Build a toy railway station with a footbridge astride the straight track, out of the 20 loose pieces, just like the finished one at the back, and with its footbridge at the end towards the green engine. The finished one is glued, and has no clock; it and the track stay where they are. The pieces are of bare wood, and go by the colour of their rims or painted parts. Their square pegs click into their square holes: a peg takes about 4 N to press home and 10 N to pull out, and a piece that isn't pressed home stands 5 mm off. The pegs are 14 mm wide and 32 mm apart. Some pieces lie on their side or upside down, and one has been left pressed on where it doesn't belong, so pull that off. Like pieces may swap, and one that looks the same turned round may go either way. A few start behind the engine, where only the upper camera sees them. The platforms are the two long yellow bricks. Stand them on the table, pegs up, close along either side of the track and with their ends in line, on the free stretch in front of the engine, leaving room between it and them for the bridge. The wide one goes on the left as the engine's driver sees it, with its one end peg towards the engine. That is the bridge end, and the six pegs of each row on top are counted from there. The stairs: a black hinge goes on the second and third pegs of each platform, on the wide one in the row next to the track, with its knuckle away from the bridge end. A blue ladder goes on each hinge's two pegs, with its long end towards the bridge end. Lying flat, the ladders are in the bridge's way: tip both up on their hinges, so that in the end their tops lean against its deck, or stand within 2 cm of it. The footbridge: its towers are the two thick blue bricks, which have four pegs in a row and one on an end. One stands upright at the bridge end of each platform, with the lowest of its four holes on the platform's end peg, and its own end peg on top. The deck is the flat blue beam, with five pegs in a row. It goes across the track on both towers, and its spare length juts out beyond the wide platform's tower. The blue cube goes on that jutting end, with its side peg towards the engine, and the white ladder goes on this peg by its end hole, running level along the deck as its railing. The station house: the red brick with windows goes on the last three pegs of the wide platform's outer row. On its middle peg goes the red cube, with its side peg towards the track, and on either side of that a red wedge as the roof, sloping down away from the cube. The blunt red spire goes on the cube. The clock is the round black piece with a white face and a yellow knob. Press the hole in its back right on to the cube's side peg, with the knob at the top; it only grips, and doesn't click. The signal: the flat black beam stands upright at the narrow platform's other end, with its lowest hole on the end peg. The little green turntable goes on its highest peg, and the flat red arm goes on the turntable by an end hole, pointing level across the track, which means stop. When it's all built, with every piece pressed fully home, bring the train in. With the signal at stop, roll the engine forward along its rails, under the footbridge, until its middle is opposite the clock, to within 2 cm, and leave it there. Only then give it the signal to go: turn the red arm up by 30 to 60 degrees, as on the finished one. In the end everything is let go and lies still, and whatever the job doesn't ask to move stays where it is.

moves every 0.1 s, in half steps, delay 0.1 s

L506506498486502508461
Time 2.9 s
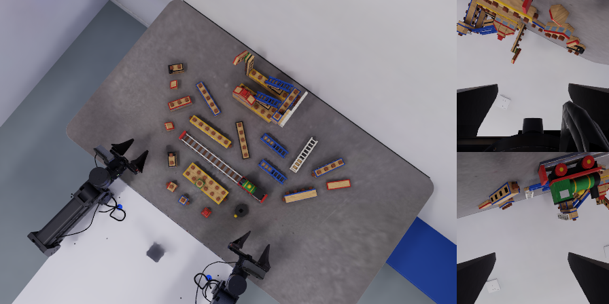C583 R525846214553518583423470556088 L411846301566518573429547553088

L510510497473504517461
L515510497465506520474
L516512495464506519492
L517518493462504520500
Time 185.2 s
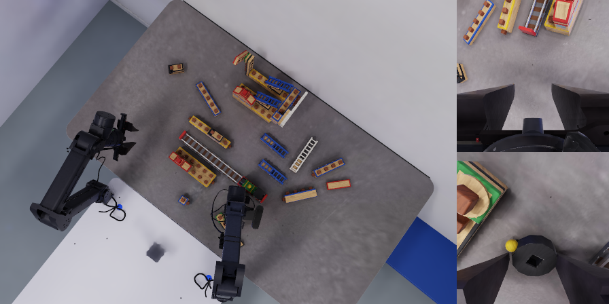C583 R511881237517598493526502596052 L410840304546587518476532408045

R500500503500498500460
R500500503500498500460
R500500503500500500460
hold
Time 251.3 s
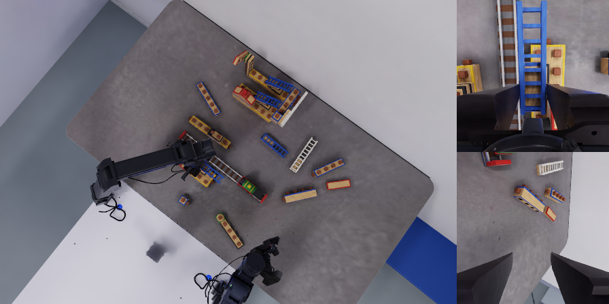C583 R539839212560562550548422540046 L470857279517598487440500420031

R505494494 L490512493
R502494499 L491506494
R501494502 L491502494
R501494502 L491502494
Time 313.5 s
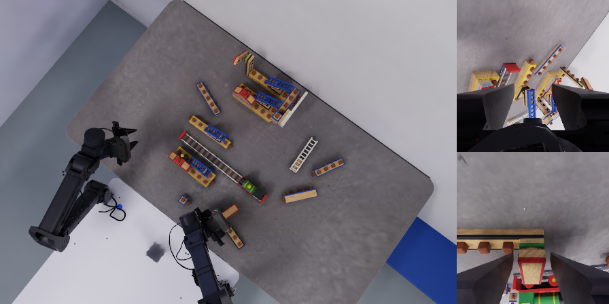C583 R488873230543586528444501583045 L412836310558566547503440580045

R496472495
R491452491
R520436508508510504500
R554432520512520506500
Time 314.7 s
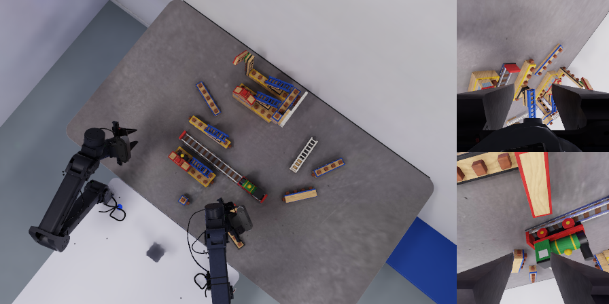C583 R510853238548583528463490592045 L412836310558566547503440580045

R540486528504504502500
R552488531501504502500
R567484538503508500500
R540488528
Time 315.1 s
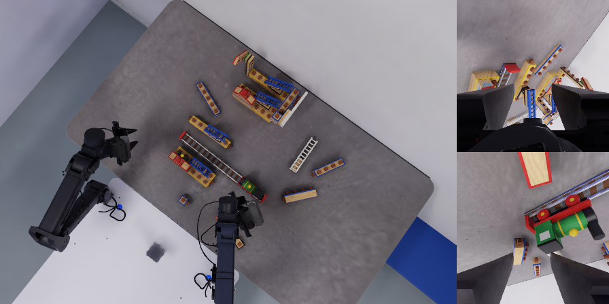C583 R520851242549583526468489594045 L412836310558566547503440580045

R541492529502502499500
R552494534
R570494538502504499500
R543494528
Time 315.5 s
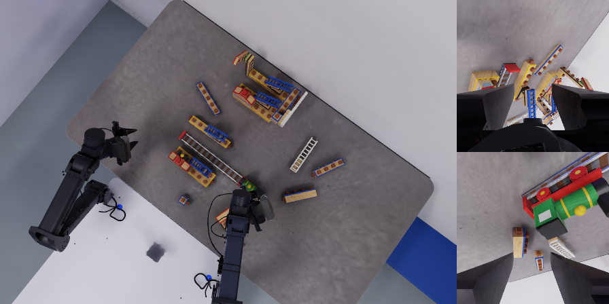C583 R530850247551582524471490595045 L412836310558566547503440580045

R542496531502498499500
R553496536502498499500
R571496540502500496500
R546496529
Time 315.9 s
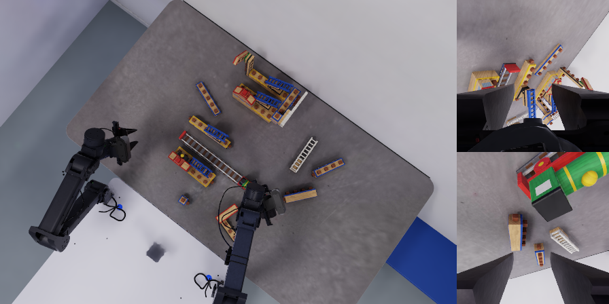C583 R540849252553582522473492596045 L412836310558566547503440580045

R542498531
R553498536502496499500
R571500540502498496500
R546498529
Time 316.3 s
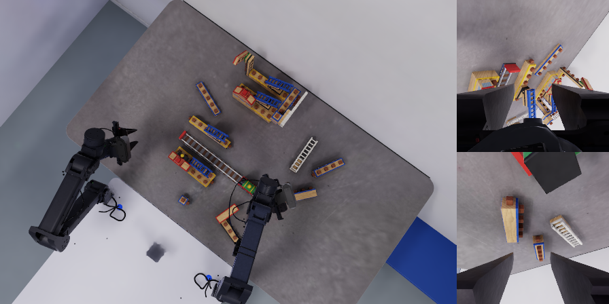C583 R550850257555581522473493596045 L412836310558566547503440580045

R544502533503494498500
R554504537500494497500
R571510540500494497500
R547506528
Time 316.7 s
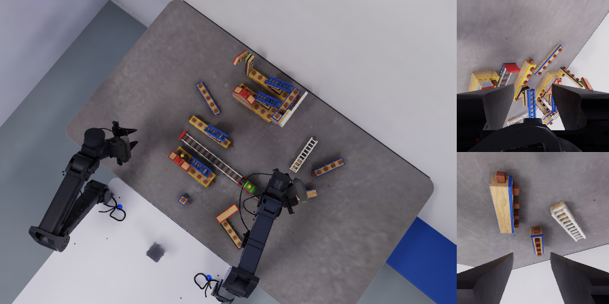C583 R561851262556580522471494596045 L412836310558566547503440580045

R544510530503494498500
R551514537502494496500
R567524541501494494500
R544516527
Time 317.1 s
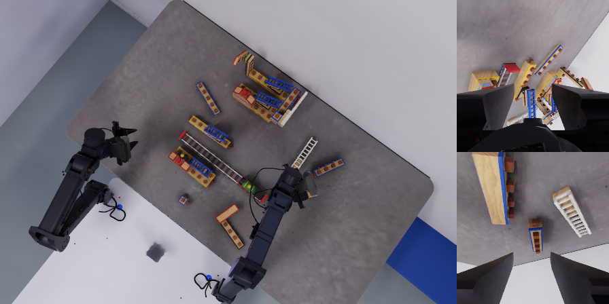C583 R570853266558579522469496595045 L412836310558566547503440580045

R541518529500492497500
R549524536500492497500
R557534535500492497500
R542528524
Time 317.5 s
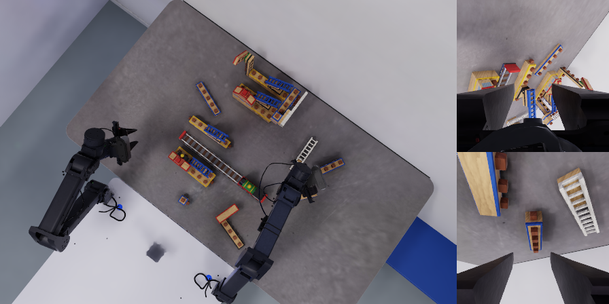C583 R579858271559578522467499594045 L412836310558566547503440580045

R533518525502494499500
R530514528503494498500
R528520522
R523520518
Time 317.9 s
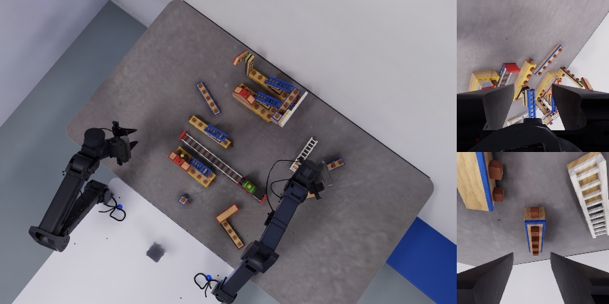C583 R586862274559577522465500594045 L412836310558566547503440580045

R519512519503496498500
R515510517
R516510515
R518510514
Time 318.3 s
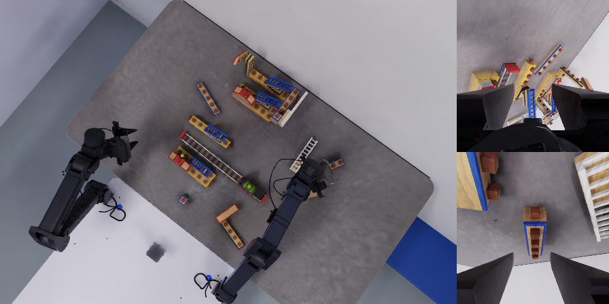C583 R589865275560577522464501593045 L412836310558566547503440580045

R516510515504496499500
R512510513
R508506511
R505502511
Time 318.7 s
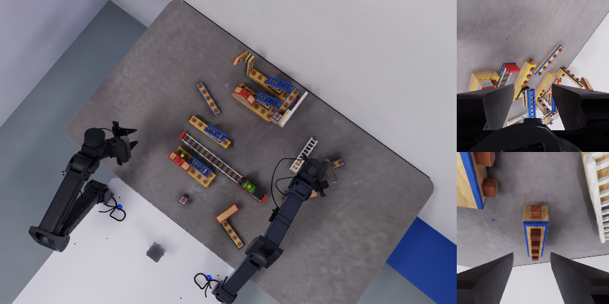C583 R591866276560577523463501593045 L412836310558566547503440580045

R503500510
R503502510
R503502510
R503502510
R502502506
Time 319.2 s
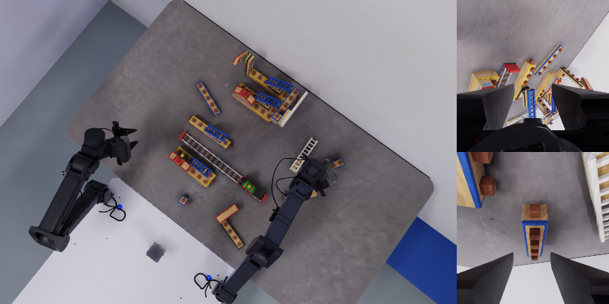C583 R591866277560576524463500593045 L412836310558566547503440580045

R502502503
hold
hold
hold
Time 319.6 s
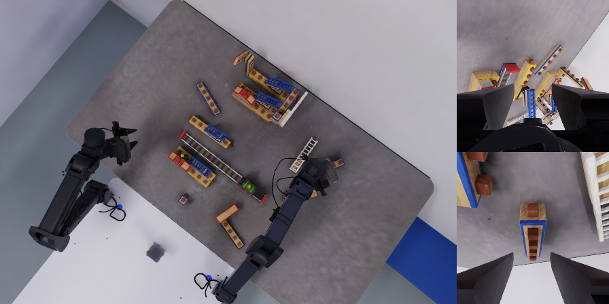C583 R591867277560576525462500593045 L412836310558566547503440580045

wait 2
R509516506
R517528510
R519534509
R516528505497500500500
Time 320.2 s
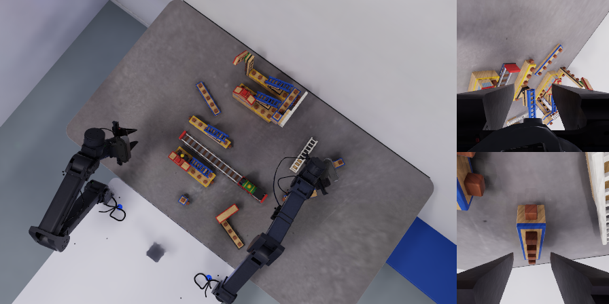C583 R593870278560576525462499593045 L412836310558566547503440580045

R512514506
R508512504
R507514503
R508516501
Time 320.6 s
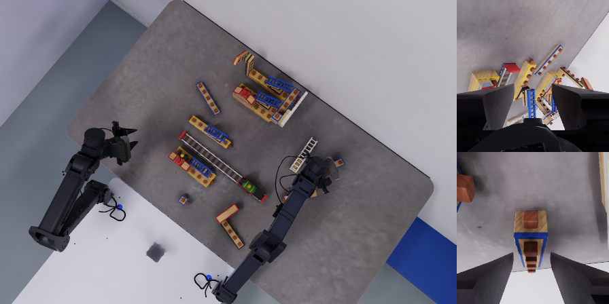C583 R595873279560576525462500592045 L412836310558566547503440580045

R508516501
R507514503
R507512503
R504508502502500499460
